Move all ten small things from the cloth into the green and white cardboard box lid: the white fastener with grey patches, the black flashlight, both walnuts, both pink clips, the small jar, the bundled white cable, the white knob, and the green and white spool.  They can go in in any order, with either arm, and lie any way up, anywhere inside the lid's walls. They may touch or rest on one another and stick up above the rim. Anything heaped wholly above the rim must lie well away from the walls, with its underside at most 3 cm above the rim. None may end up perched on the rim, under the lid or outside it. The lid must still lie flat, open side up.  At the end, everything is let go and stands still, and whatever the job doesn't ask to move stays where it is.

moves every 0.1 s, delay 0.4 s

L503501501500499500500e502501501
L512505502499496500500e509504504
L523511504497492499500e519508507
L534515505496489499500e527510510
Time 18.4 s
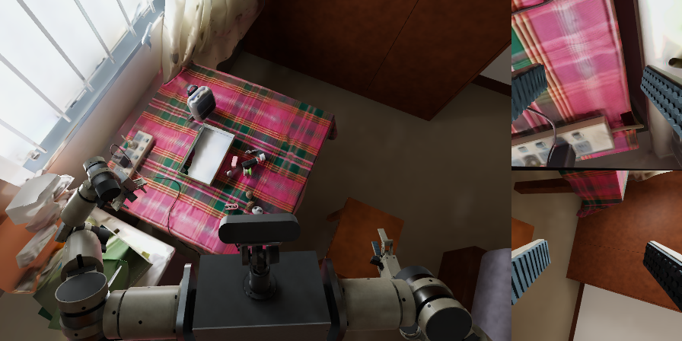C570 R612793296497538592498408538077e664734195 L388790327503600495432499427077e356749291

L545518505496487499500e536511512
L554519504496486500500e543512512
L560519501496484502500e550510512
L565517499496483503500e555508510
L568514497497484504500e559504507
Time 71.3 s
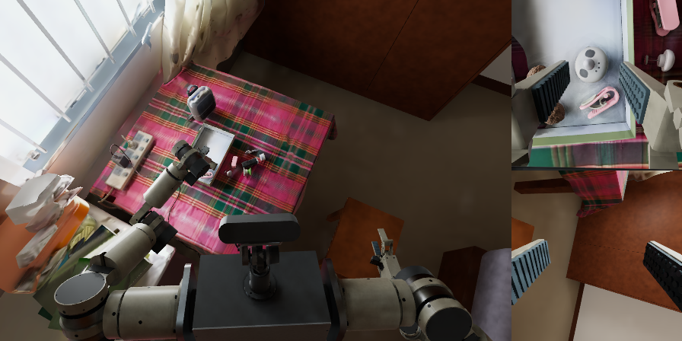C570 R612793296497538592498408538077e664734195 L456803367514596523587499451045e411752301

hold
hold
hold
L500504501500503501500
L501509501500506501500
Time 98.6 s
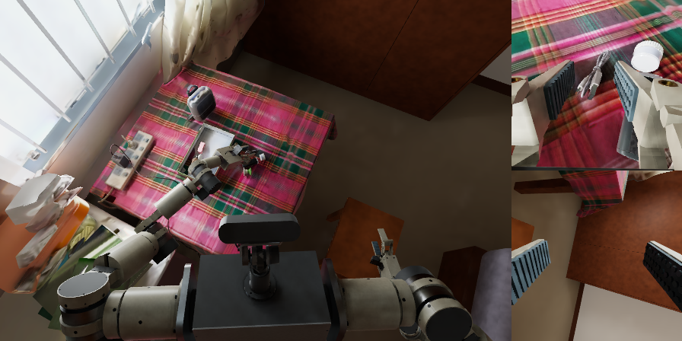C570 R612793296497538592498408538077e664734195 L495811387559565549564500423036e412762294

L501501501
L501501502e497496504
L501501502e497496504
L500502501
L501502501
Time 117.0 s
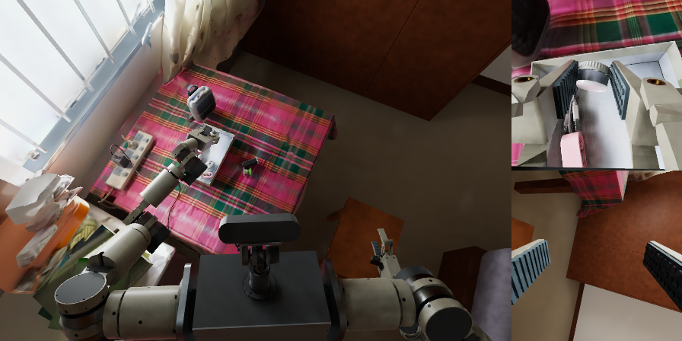C570 R612793296497538592498408538077e664734195 L457805406527574561586510450029e405754301

L500504500
L500503500
L500503500
L500503500
L500503500
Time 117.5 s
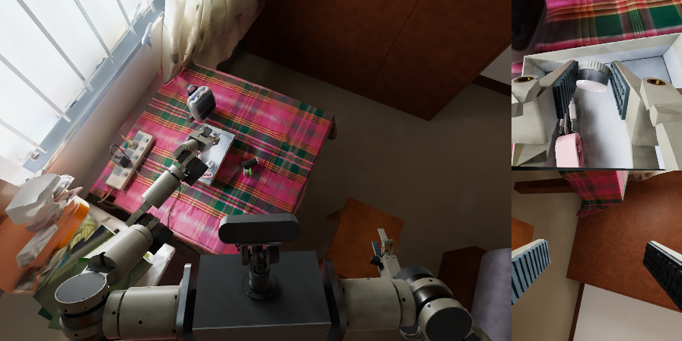C570 R612793296497538592498408538077e664734195 L457808406527574561586510450029e406755300

L500503500
L500502499
L501502499
L501503500
L500503500
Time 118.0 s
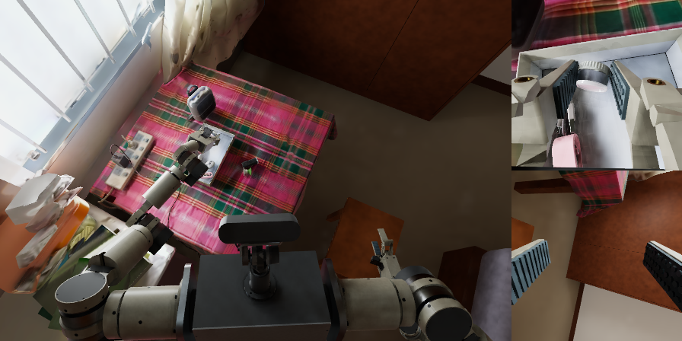C570 R612793296497538592498408538077e664734195 L457809406527574561586510450029e406755300

L500502500
L500502500
L500502500
L500502500
hold
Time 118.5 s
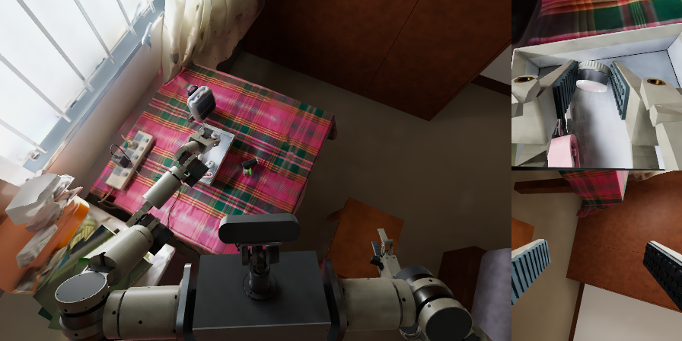C570 R612793296497538592498408538077e664734195 L457810406527574561586510450029e407756299

hold
hold
hold
hold
L500501500500500500523
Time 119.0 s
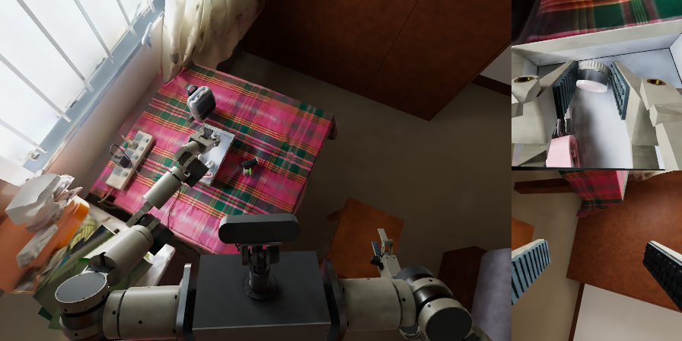C570 R612793296497538592498408538077e664734195 L457811406527574561586510450029e407756299

L500501500500500500523
L500500500500500500520
L500500500500500500505
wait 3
L500494500
L500488500
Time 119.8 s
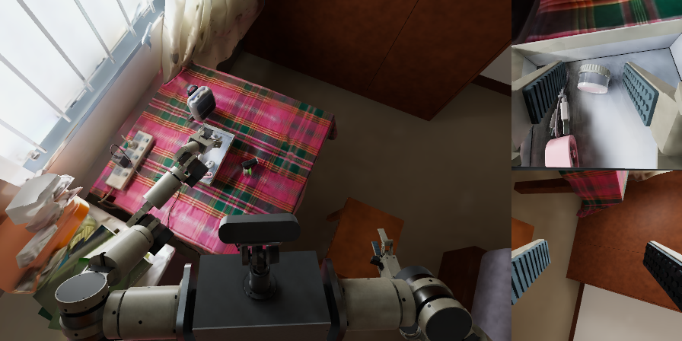C570 R612793296497538592498408538077e664734195 L457811406527574561586510450051e407756299

L500486500
L500486500
L500486501
L500485501
L500490500
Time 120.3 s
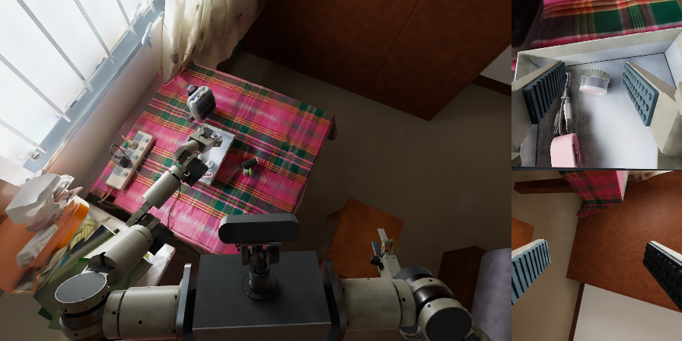C570 R612793296497538592498408538077e664734195 L457808406527574561586510450051e406755300

L500490500
L500487500
L500486501
L500486501
L500486500
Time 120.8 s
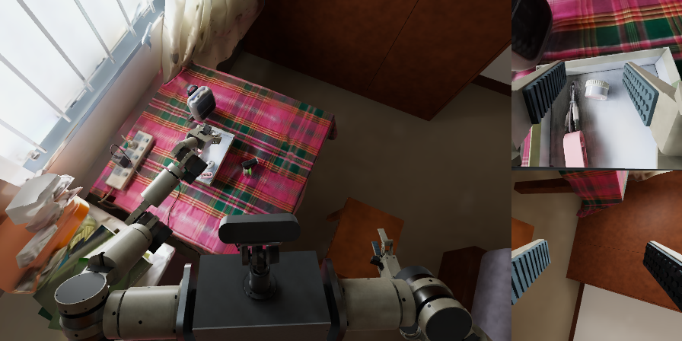C570 R612793296497538592498408538077e664734195 L457802406527574561586510450051e406754301

L500486500
L500490501
L500496501e504502498
Le504503497
hold
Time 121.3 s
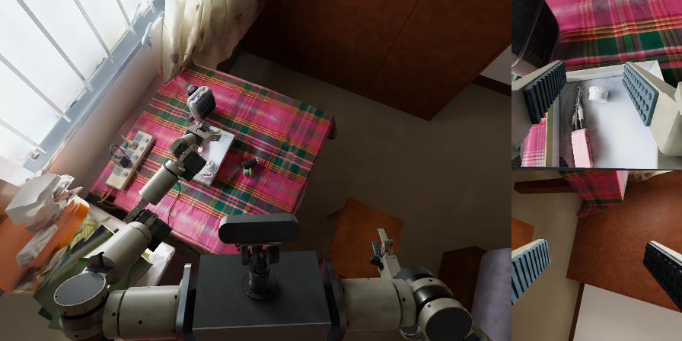C570 R612793296497538592498408538077e664734195 L457794406527574561586510450051e406751302

hold
hold
L501501498e501502499
L507503493498498499500e503502498
L514507486495496498500e506501499
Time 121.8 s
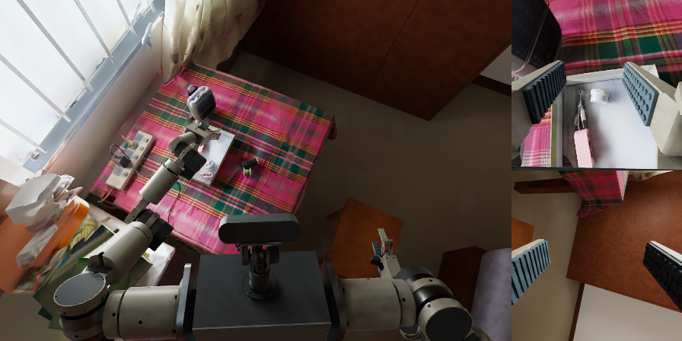C570 R612793296497538592498408538077e664734195 L457793406527574561586510450051e407751302

L519509480494496498500e509501498
L524511475493495497500e511502497
L527512470491493497500e514501497
L528512466491491498500e516500496
L528511464491490498500e516501495
L527510463492490498500e517500495
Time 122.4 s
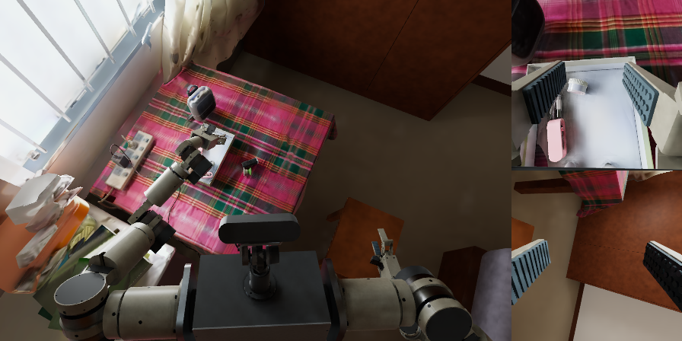C570 R612793296497538592498408538077e664734195 L464796399526578557589504454051e410752301

L526508463493489499500e517500494
L523506463493489499500e517499494
L520503465495489499500e516500494
L518502468496489499500e515500494
L516501472497490499500e514499494
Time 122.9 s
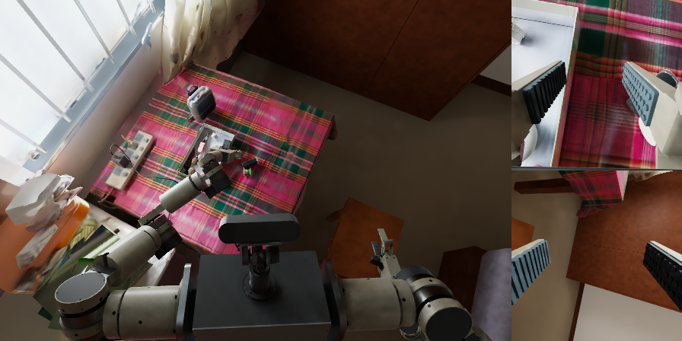C570 R612793296497538592498408538077e664734195 L478802381520585548596493473051e418752299

L512499476498491499500e512499495
L509499481499493500500e510499496
L507499486499495500500e508499497
L504499492500497500500e504499498
L502499497e501500499
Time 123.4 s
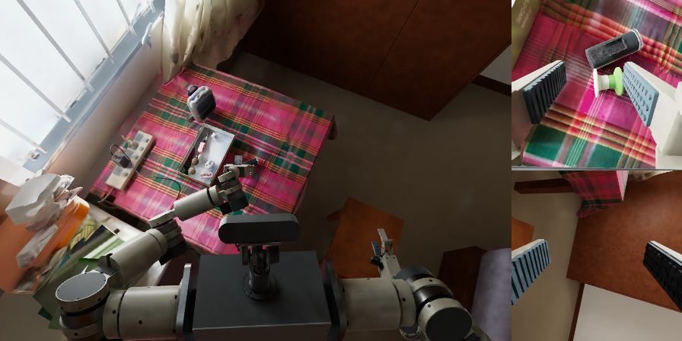C570 R612793296497538592498408538077e664734195 L488804364512589544599490494051e427751297

hold
hold
hold
hold
L501504502
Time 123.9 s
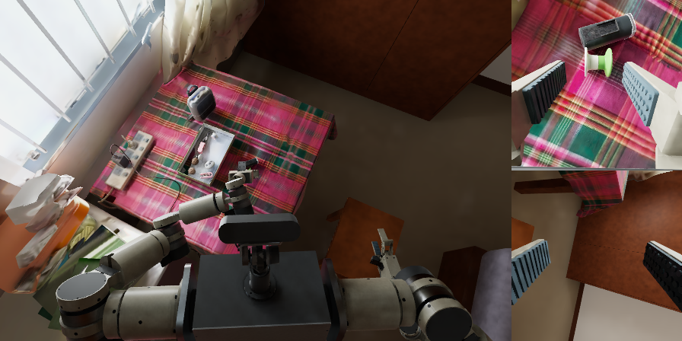C570 R612793296497538592498408538077e664734195 L491803359509589544599490501051e429751295

L502508504
L502507504
L502506503e510507489
L501506503e510508488
L502508500
L501506502
L501505503
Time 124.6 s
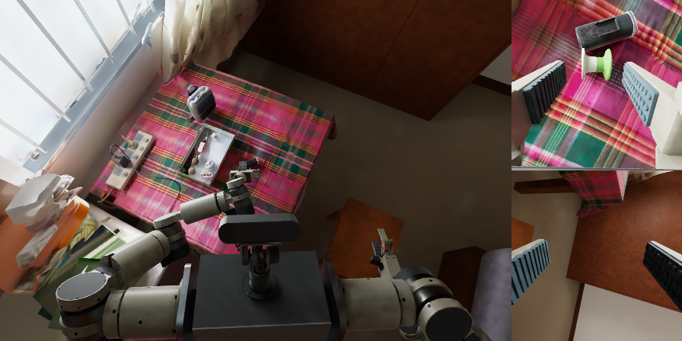C570 R612793296497538592498408538077e664734195 L491806360509589544599490501051e430751295

L500504502
L500504502
L500504502
L500503502
L501503502
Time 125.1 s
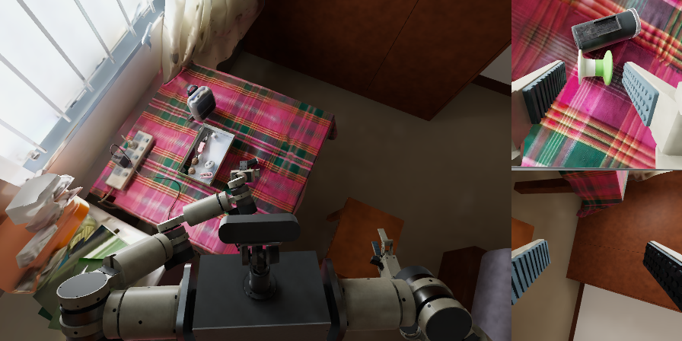C570 R612793296497538592498408538077e664734195 L492809361509589544599490501051e433753293

L501502501
L500502501
L500502501
L500502501
L500502501
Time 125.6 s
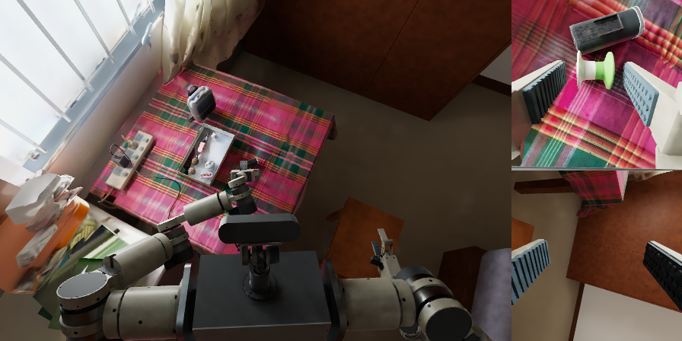C570 R612793296497538592498408538077e664734195 L492811362509589544599490501051e433752293

L500502501
L500502501
L501502501
L501502501
L500502502
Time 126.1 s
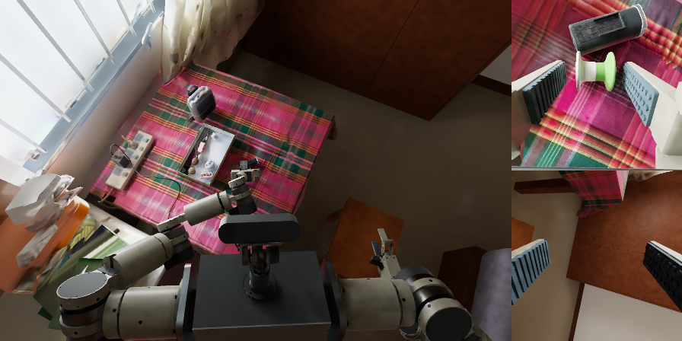C570 R612793296497538592498408538077e664734195 L492812363509589544599490501051e433752293

L500502501
L500501501
hold
hold
hold
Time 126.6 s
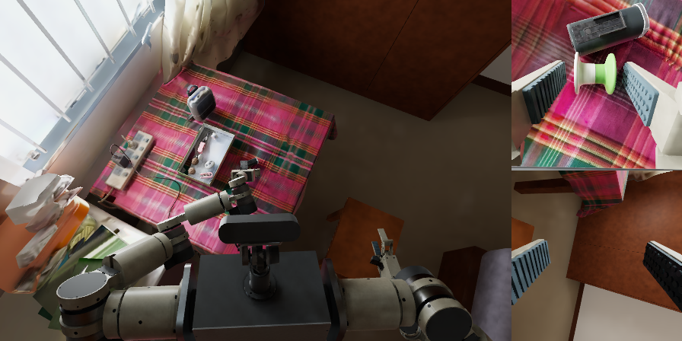C570 R612793296497538592498408538077e664734195 L492813364509589544599490501051e433752293

hold
L500500500500500500460
L500500500500500500460
L500500500500500500460
L500500500500500500470
L500500500500500500470
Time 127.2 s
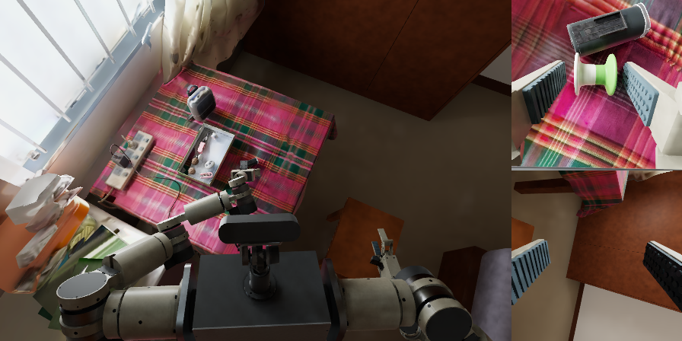C570 R612793296497538592498408538077e664734195 L492813364509589544599490501046e433752293

L500500500500500500470
L500494500
L500488500
L500486500
L500486500
L501486500
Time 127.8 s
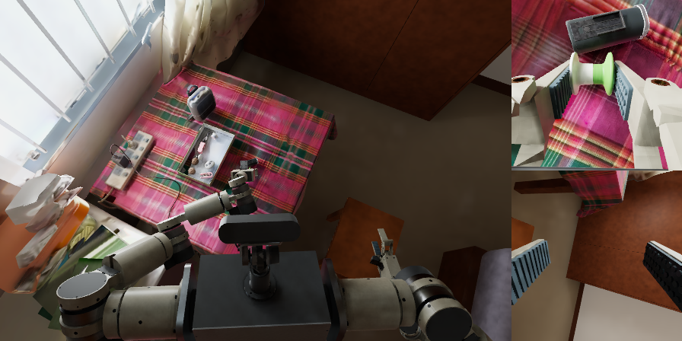C570 R612793296497538592498408538077e664734195 L492813364509589544599490501031e433751293

L501487501
L500487501
L500487500
L500486500
L500486501
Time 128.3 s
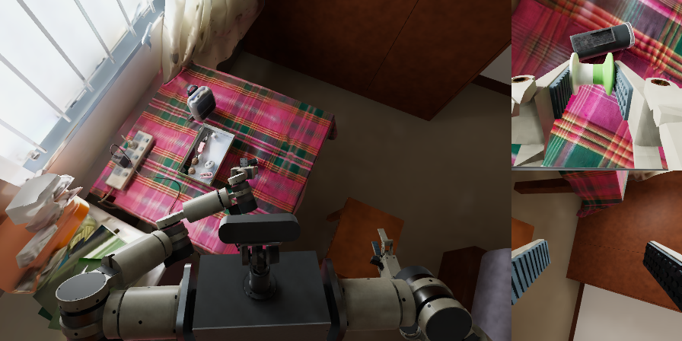C570 R612793296497538592498408538077e664734195 L492806364509589544599490501031e433749295

L500486501
L500487500
L500493500
L500498500
hold
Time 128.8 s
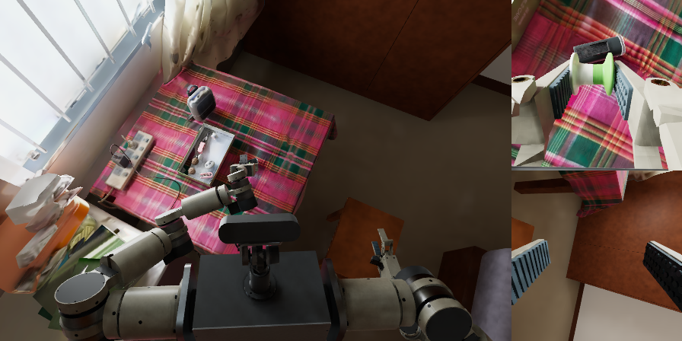C570 R612793296497538592498408538077e664734195 L492799364509589544599490501031e433745297

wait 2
L497502502499501500490e497501501
L487506507498503500490e489505503
L474510514497506500490e480510506
L464512519497509500490e472513507
L456510524498510500490e467514506
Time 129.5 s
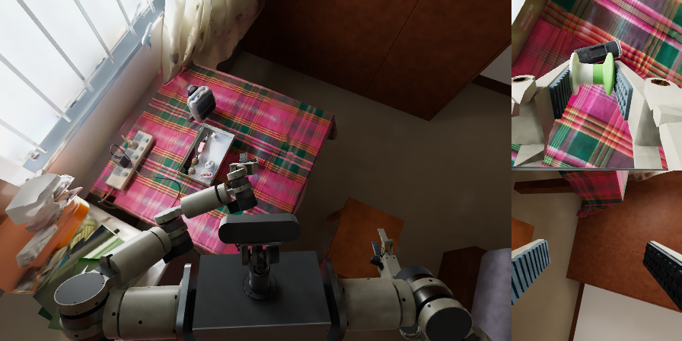C570 R612793296497538592498408538077e664734195 L492796364509589544599490501031e431744298

L450507527500509499490e465514505
L449504527501508499490e464513504
L452501524502507500490e468509502
L461498519503506500490e475508501
L475498512502503500490e484505500
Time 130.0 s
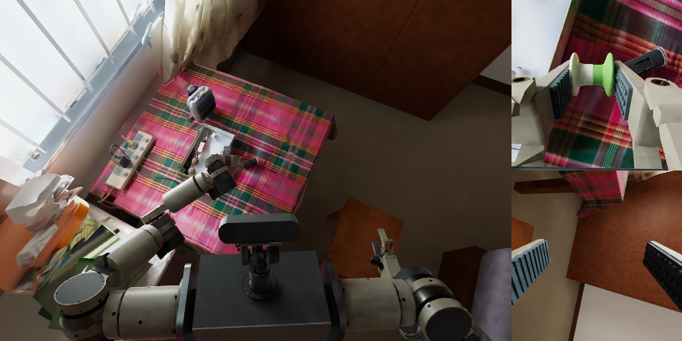C570 R612793296497538592498408538077e664734195 L474801373515591539598489486031e419749300

L491499504e494502500
hold
hold
hold
hold
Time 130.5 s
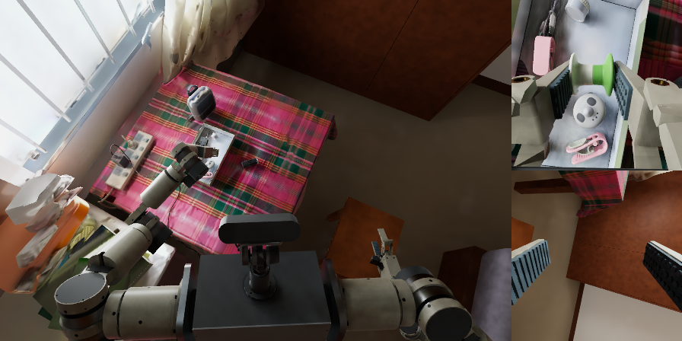C570 R612793296497538592498408538077e664734195 L455801382520590540596490476031e406753301

L500505500
L500509500
L500510500
L500509500
L500507500
L500507500
L500506500e503506495
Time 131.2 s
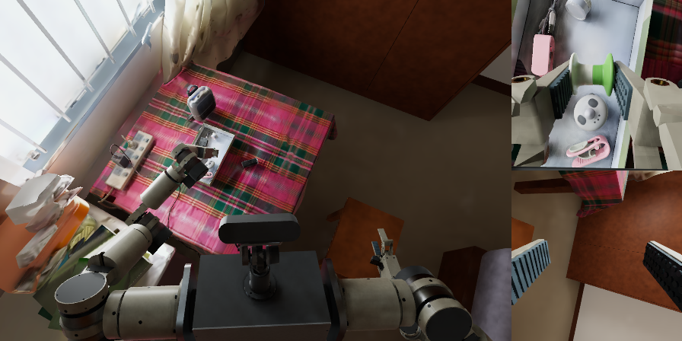C570 R612793296497538592498408538077e664734195 L455803382520590540596489476031e406754300

L499505499e504506495
L500505499
L500505500
L500504500
L500504500
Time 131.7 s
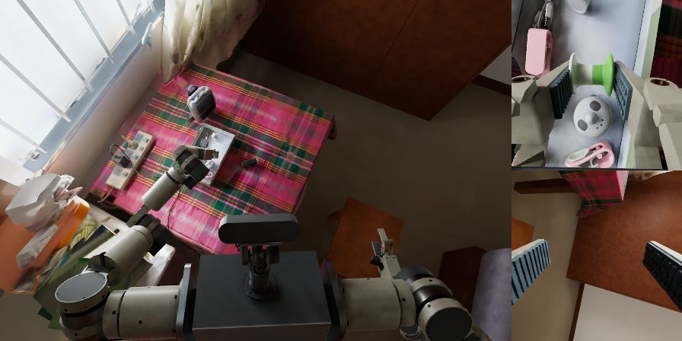C570 R612793296497538592498408538077e664734195 L455807382520590540596490476031e407756299

L500504500
L500503500
L500502500
L500502500
L500503500
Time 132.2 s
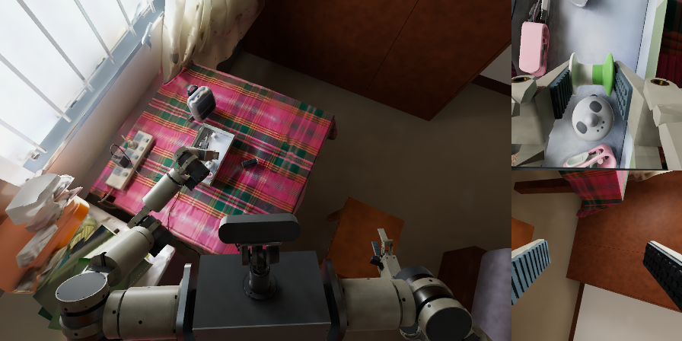C570 R612793296497538592498408538077e664734195 L455809382520590540596489476031e407757298

L500503500
L500502500
L500502500
L500503500
L500503500
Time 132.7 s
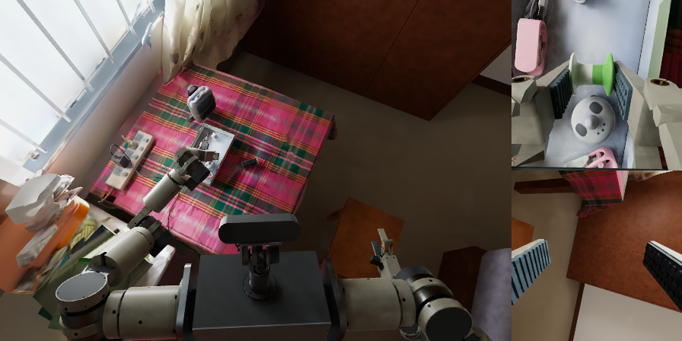C570 R612793296497538592498408538077e664734195 L455810382520590540596489476031e407758298

L500502500
L500502500
L500502500
hold
hold
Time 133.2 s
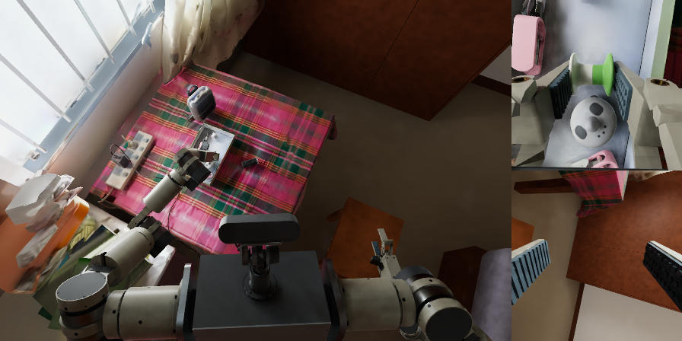C570 R612793296497538592498408538077e664734195 L455811382520590540596489476031e407758298

hold
hold
L500500500500500500516
L500500500500500500516
L500500500500500500514
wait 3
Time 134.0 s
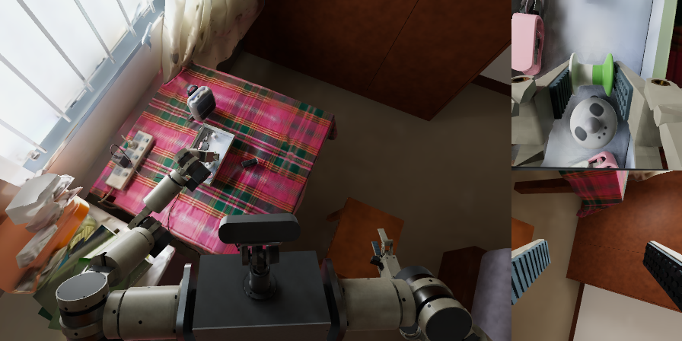C570 R612793296497538592498408538077e664734195 L455812382520590540596490476037e407758298

hold
L500494500
L500488500
L500486500
L500486500
L500486500
L501485500
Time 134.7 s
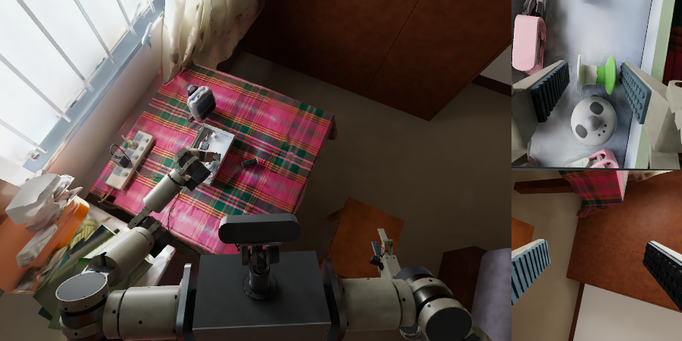C570 R612793296497538592498408538077e664734195 L455810382519590540596490476046e407758298

L501485501
L500486501
L500486500
L501485500
L501491500
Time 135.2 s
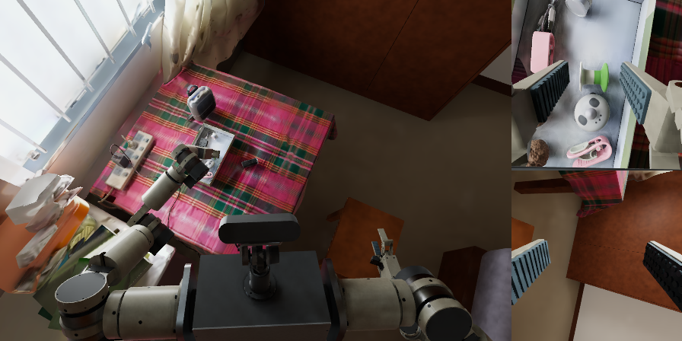C570 R612793296497538592498408538077e664734195 L455803382519590540596490476046e407755300

L500498501
hold
hold
hold
L503500499501502500500e499502499
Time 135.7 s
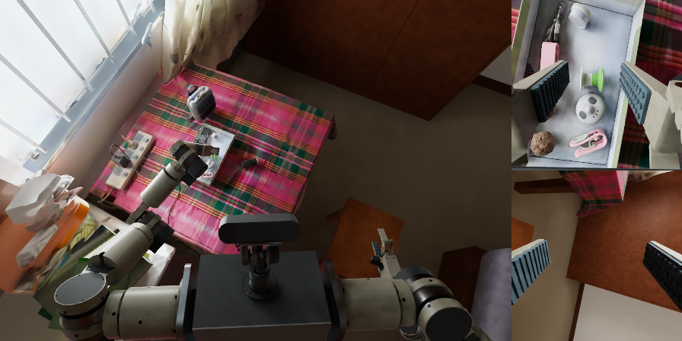C570 R612793296497538592498408538077e664734195 L455797382520590540596490476046e408752301

L511503497502507499500e500504498
L520506494502514499500e501505497
L528508491503519500500e503505496
L534509488505522499500e503507495
L538509486506524498500e502509494
L539508484507524498500e503508494
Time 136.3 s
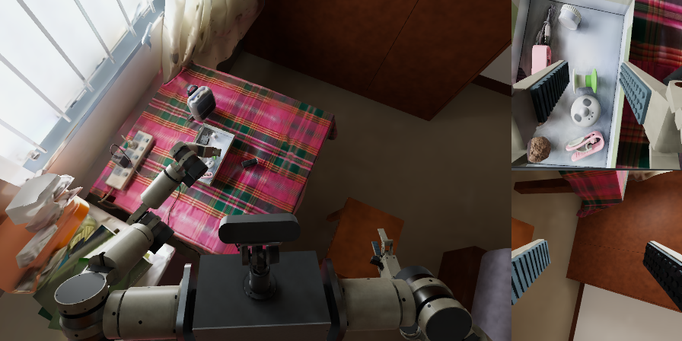C570 R612793296497538592498408538077e664734195 L459798381525588539593490464046e408754300

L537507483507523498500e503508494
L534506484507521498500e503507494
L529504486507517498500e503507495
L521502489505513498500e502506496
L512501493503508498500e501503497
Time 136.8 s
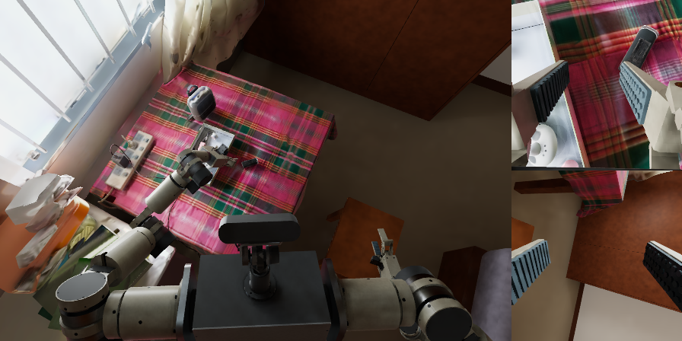C570 R612793296497538592498408538077e664734195 L478802375542584535571494430046e409757298

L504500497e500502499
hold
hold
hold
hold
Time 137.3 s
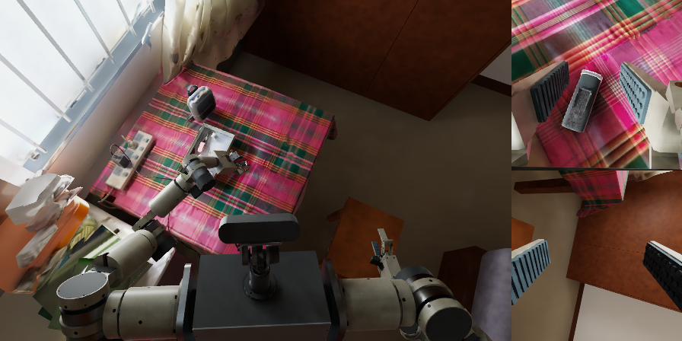C570 R612793296497538592498408538077e664734195 L489803370553579531551500414046e410760296

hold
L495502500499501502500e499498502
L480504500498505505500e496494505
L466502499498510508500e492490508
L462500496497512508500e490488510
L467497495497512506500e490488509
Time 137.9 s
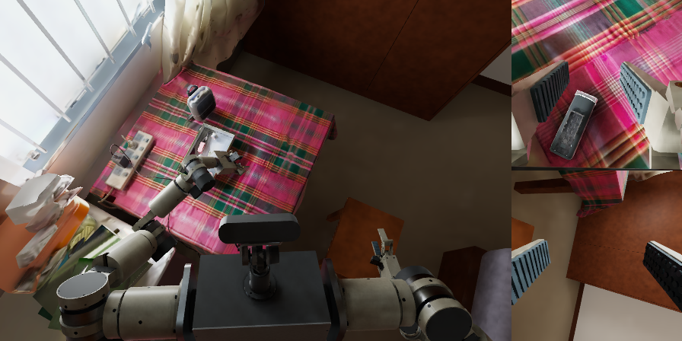C570 R612793296497538592498408538077e664734195 L489803369553579531551500414046e410760296

L479496497498508503500e493491506
L492497500e497496502
hold
hold
hold
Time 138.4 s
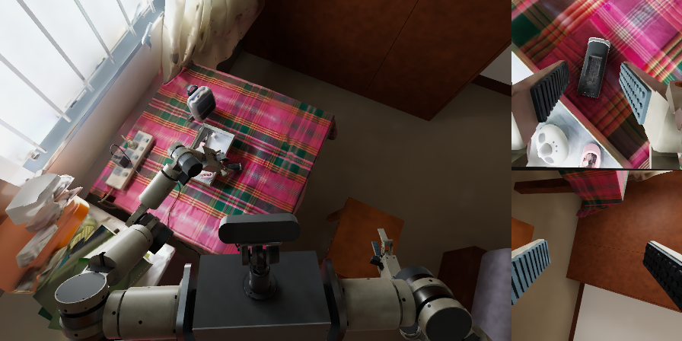C570 R612793296497538592498408538077e664734195 L473804367548586517533500406046e406755300

hold
L502504500
L504508501
L504507501
L504506501
L504507501
L503506500
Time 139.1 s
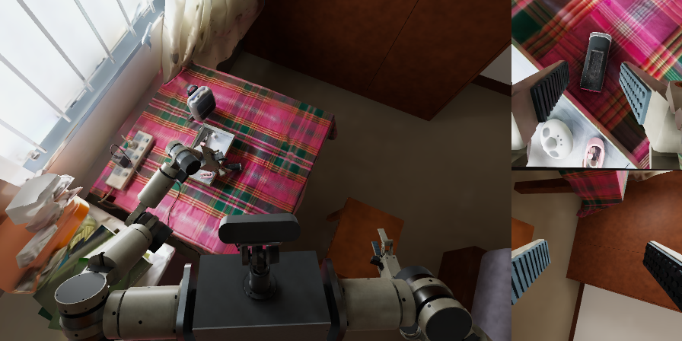C570 R612793296497538592498408538077e664734195 L472805367547587516532500405046e406754300

L503505500
L503505501
L503505501
L502504500
L502503500
